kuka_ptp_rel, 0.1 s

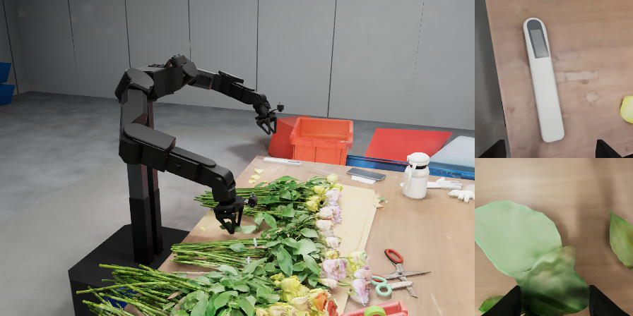R joints -56 55 71 -64 -79 -9 58, 513 -471 51, 25 -2 -97, -4 -100 1, 45. L joints 37 -69 -51 112 83 27 -50, 418 323 147, 46 -24 -85, -18 -97 17, 59. Camera 973 -1739 788, -31 89 -34, 94 33 0

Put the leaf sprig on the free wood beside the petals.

R: PTP_REL {A1 0.05, A2 0.04, A3 -0.07, A4 -0.01, A5 0.02, A6 0.02, A7 -0.02}
R: GRIP(42.9)
L: GRIP(59.6)
